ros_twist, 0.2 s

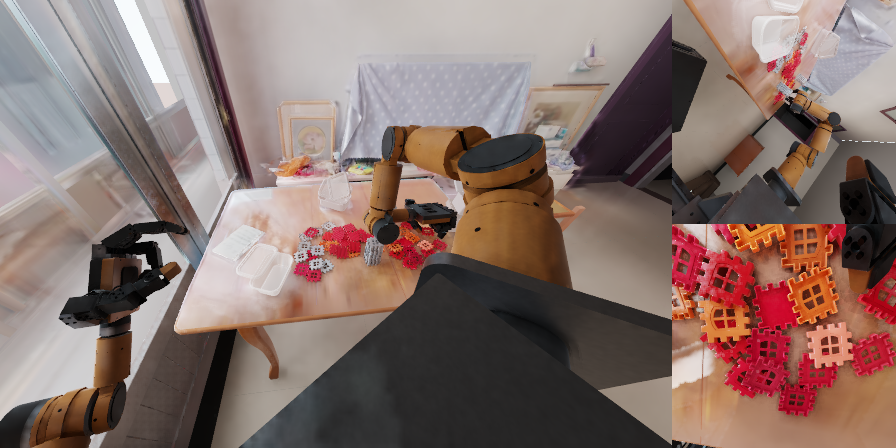R 377 -775 27, -7 -4 -100, 86 51 -8, 57, tips -94 -74 149, -111 -132 148, -83 -148 152, -38 -91 42, -19 -109 35. L 523 41 328, -39 -92 2, 92 -39 10, 69, tips -93 70 152, -117 143 154, -92 160 151, -37 91 42, -18 109 35. Base. Head -38 42. Camera 79 -39 679, 59 -46 -66, -61 -79 0

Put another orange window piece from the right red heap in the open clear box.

right_twist: {linear: {x: 0.026, y: -0.038, z: -0.002}, angular: {x: -0.16, y: -0.07, z: -0.04}}
right_gripper: {position: 0.055}
right_thumb: {thumb_x: 0.000, thumb_y: 0.000, thumb_z: 0.000}
right_index: {index_x: 0.000, index_y: 0.000, index_z: 0.000}
right_middle: {middle_x: 0.000, middle_y: 0.000, middle_z: 0.000}
right_ring: {ring_x: 0.000, ring_y: 0.000, ring_z: 0.000}
right_little: {little_x: 0.000, little_y: 0.000, little_z: 0.000}
left_twist: {linear: {x: 0.000, y: 0.000, z: 0.000}, angular: {x: 0.00, y: 0.00, z: 0.00}}
left_gripper: {position: 0.068}
left_thumb: {thumb_x: 0.000, thumb_y: 0.000, thumb_z: 0.000}
left_index: {index_x: 0.000, index_y: 0.000, index_z: 0.000}
left_middle: {middle_x: 0.000, middle_y: 0.000, middle_z: 0.000}
left_ring: {ring_x: 0.000, ring_y: 0.000, ring_z: 0.000}
left_little: {little_x: 0.000, little_y: 0.000, little_z: 0.000}
cmd_vel: {linear: {x: 0.000, y: 0.000}, angular: {z: 0.00}}
head: {pan: 0.00, tilt: 0.00}
